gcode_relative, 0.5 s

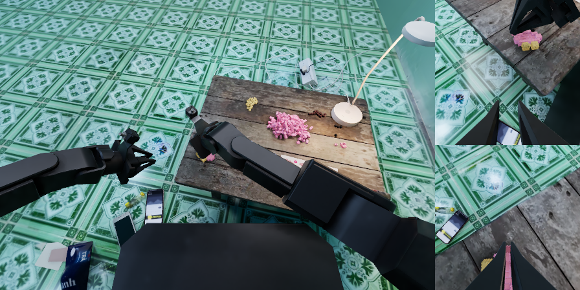R 538 83 35, 43 40 -81, 68 -73 0, 5. L 460 223 64, 42 -62 -67, -82 -57 0, 22. Base. Camera 217 24 570, 50 1 -87, 0 -100 0

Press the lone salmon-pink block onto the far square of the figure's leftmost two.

T1 G91 G1 X-3.1 Y-2.3 Z-5.2 A-0.6 B0.6 C0.5 S1.7
